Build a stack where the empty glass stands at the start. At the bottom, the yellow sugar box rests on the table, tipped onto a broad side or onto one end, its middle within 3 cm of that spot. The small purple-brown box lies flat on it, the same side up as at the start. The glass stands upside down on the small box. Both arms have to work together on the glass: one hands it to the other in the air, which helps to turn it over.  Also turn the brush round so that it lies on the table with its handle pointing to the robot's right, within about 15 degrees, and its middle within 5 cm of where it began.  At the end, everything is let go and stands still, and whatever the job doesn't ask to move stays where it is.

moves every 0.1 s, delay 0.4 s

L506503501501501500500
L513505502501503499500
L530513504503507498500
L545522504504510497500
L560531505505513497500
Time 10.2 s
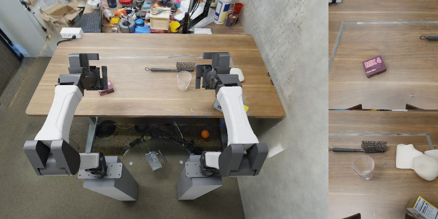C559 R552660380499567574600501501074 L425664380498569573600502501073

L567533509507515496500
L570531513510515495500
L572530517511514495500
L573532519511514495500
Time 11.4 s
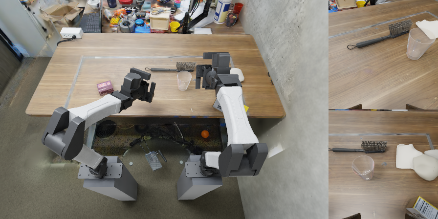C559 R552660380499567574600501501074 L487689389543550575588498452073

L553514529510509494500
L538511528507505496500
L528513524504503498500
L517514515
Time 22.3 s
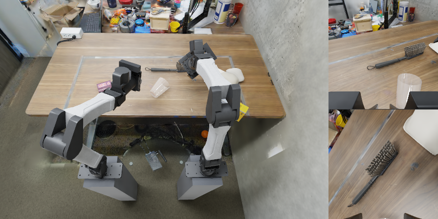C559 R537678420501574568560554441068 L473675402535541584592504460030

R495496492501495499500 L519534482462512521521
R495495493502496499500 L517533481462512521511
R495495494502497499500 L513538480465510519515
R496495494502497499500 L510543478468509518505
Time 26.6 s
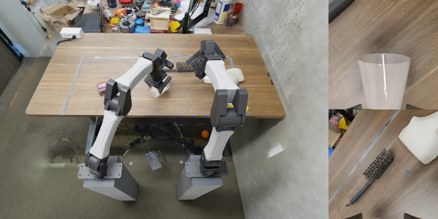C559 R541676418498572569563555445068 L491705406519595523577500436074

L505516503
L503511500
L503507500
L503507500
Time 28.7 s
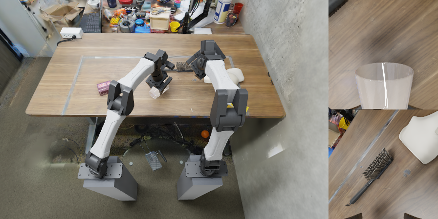C559 R541676417498572569563555445068 L492706404517597518579497439066

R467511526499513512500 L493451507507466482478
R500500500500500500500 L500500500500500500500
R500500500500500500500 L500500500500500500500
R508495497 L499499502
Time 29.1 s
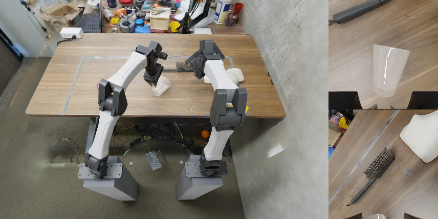C559 R538677419497572569561556444068 L488689404523593530592489463000

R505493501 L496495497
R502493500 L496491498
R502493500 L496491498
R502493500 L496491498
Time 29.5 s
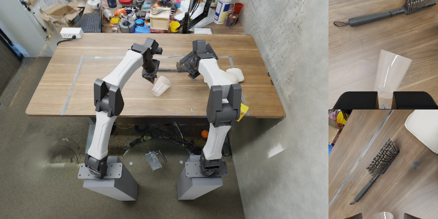C559 R534679421496574567558557442068 L488689405523592531594487470000

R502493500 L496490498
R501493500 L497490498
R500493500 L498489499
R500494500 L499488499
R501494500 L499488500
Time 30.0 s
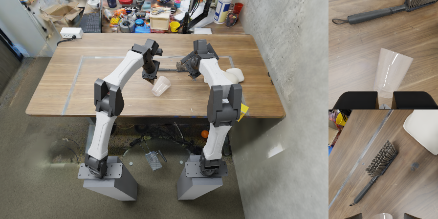C559 R534679421496574567558557442068 L488690405523592531594487470000

R501495500 L500493500
R501498501 L500504500499500500500
R500500501 L501512500
L501514501498501502500
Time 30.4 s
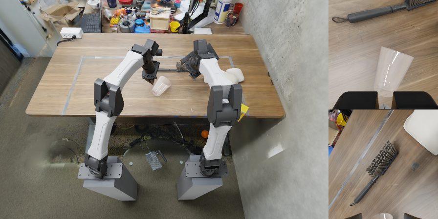C559 R534678421496573568558557442068 L488689405523592531594486470000

L501513501
L501512502
L500512502
L500511502
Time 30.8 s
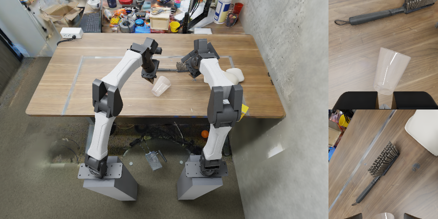C559 R534677421496573568558558443068 L487687404524592532594486470000

L500511503
L500511503
L500511502
L500509502
L499505502
L499501502
L500498502
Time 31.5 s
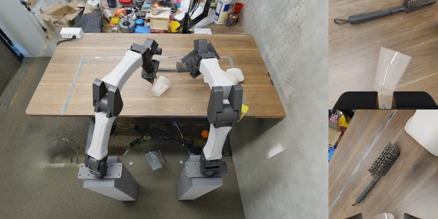C559 R534677421496573569558558443068 L487689404523592531594486470000

L500498501
L500498501
hold
hold
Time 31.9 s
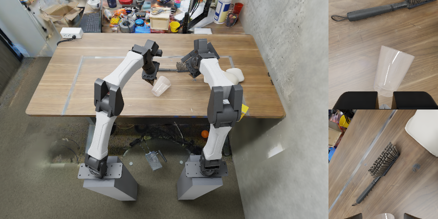C559 R534677421496573569558558443068 L487691404523593530594487470000

R500500500
hold
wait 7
R500502499
R500502499
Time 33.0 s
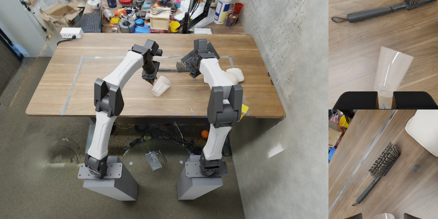C559 R534677421496572569558558443068 L488690404523592530594487470000

R505502498 L501500500500501500514
R509501498 L501501500500503501509
R516501496 L502502501500508504528
R523500495 L503503502501513506515
R521500494 L504505501501517508538
R514499493 L504509495499520511523
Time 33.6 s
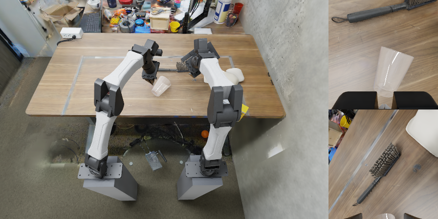C559 R534677421496572569559558443068 L488690405523592530594487469014

R504499493 L504513493498520512534
R498499492500497501500 L504516493498519511516
R497499493 L501519493497513509511
R498499493 L500520494496508507500
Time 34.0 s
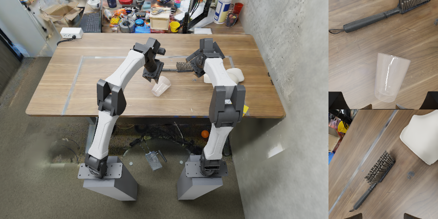C559 R542677422499572569558557442068 L490689408523592532590492456057

R498499493 L500517497497504505500
R498499493 L501515498498502503500
R499498495 L501511497498501502500
R500495497 L502509497
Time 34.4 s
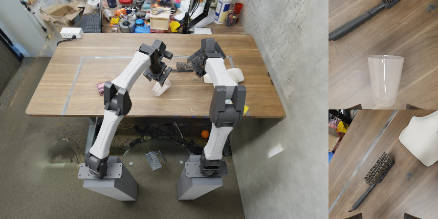C559 R542677422498572569559557442068 L492693407521594528582499443075

R500495500 L502507498
R501497500 L502506498
L502506498
L502506498
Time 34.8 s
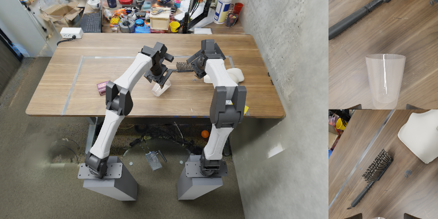C559 R541677420496573568559557443068 L492696408520594527582499442075

L502506498
L501506498
L500504499
hold
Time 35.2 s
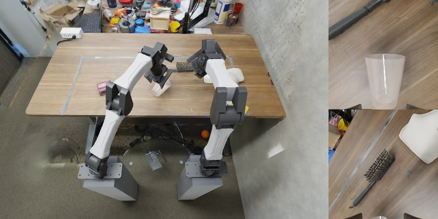C559 R541677420496572569559557443068 L493696407520594527581499442075

hold
hold
L500504501
L501507502
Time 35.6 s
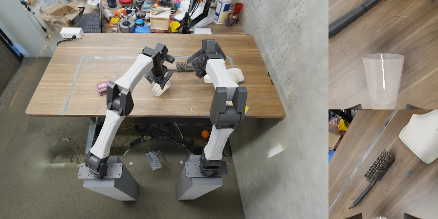C559 R541676420496572569559558443068 L493697407520595526581499442075

L502514504499500501500
L503519505
L504521506498500501500
L505518507
L505513507
L504511505500501500500
L505510506
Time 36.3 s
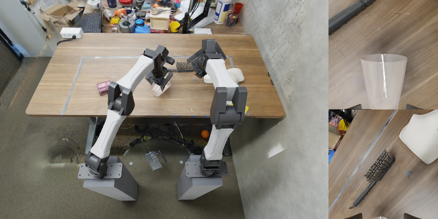C559 R541676420496572569559558443068 L493704408518596524581499442075

L505512506
L502510502
L503504502
L503498503
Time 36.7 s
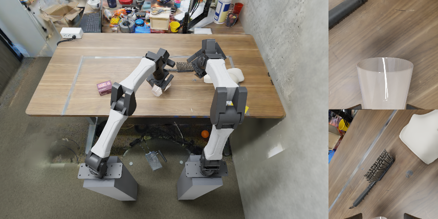C559 R541676420496572569559558443068 L495708410518595524581499442075

L503498502
L502498500
L502498500
L501498500
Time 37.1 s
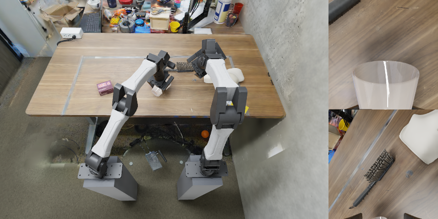C559 R541676420496572569559558443068 L495712411517596523581499441075

L501498500
L500498500
L501497500
L501497500
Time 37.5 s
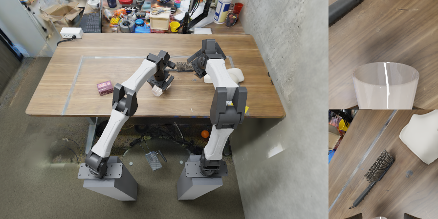C559 R541676420496572569559558443068 L495712411518596523581499441075

L501497500
L500497500
L500497500
L500498500
L500498500500500500460
L500497500500500500460
L500498500500500500460
L500498500500500500460
L500499500500500500460
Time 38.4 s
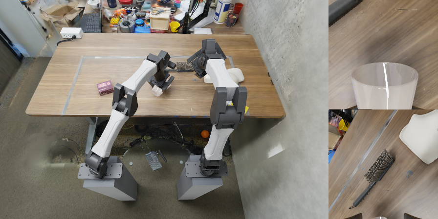C559 R541676420496572569559558443068 L495712411518596523581499441068

hold
hold
hold
hold
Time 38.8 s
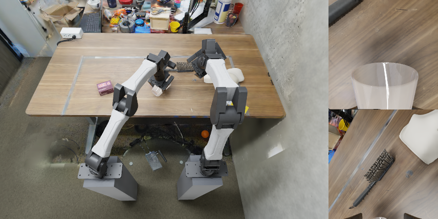C559 R541676420496572569559558443068 L495711410517596523581499441068

hold
hold
hold
hold
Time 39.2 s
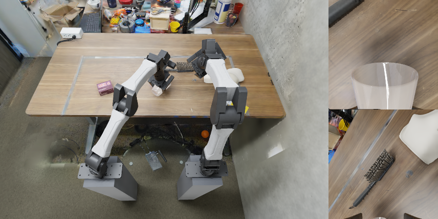C559 R541676420496572569559558443068 L495711411517596523581499441068

hold
L500499500
L500497500
L499495499
L499493498
L498493497
L498492497
L498492499
L499492500
L500492501
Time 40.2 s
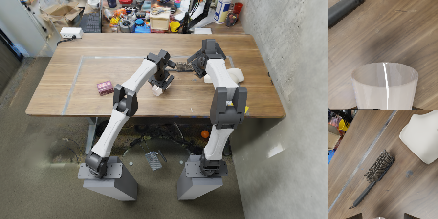C559 R541676420496572569559558443068 L495711410517596523581499441068

L500493501
L500495500
L499497500
hold
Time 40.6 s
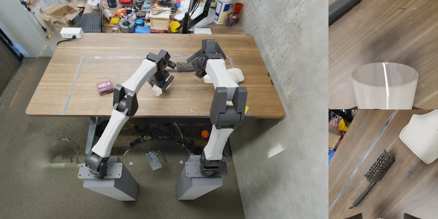C559 R541676420496572569559558443068 L495710410517596522581499441068

hold
hold
L498496499
L497493498
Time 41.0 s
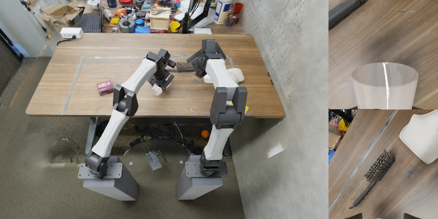C559 R541676420496572569559558443068 L495709410517596523581499441068

L494486496
L491477494
L483465492502497499490
L476453491505494498490
R495502504499502502500 L464452492509487496490
R491503507499503503500 L457457500513481494490
R477507516499508508500 L453469505516476493490
R466506525500512511500 L454478509517474493490
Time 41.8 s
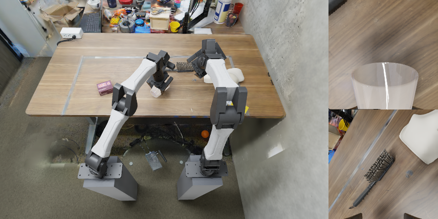C559 R541676420496572569559558443068 L491708404514598517581499441068

R449504536501516515500 L455484509517474494490
R441503543502520519500 L457485507516474494490
R439504547502523521500 L461483507516475494490
R441505547501526522500 L462481508516476494490
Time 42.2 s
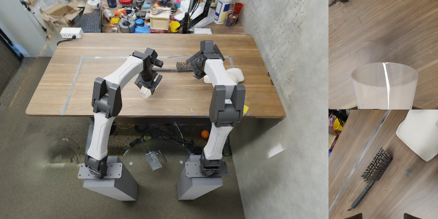C559 R538682422497575566553557438068 L474699397511596525590501457068

R446508547501526521500 L469481509515479495490
R449510545500526521500 L474483509514482496490
R461516541499522518500 L483486509511487496490
R471521538498519515500 L489489508509490497490
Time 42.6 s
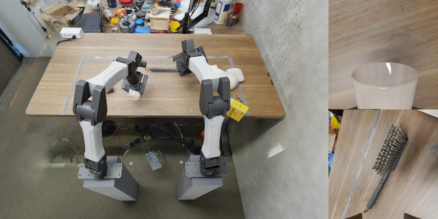C559 R516687435494575566532564430068 L459698394505594535598502480068

R486523530498513509500 L494490509508494497490
R497523523498509505500 L497491508507496498490
R503516514498506502500 L498491508506497498490
R504509510499504501500 L499490508506497498490
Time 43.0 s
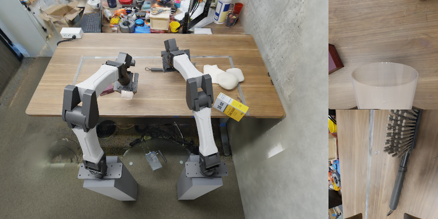C559 R499693449494574568507568427068 L452696393501591541600501493068

R505500506500503501500 L499490508506497498490
R504496504 L499490507506497498490
R504495503 L498491506505497498490
R503495502 L499494504504498499490
